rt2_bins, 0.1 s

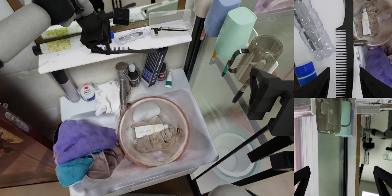R 277 -242 697, 93 2 -37, -3 100 -2, 90. L 536 102 466, 3 -30 -95, -100 -7 -1, 42. Camera 90 -44 954, 48 3 -88, 4 -100 -1

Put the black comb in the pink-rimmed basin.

0 128 128 128 128 128 128 2 128 127 126 128 128 128 132
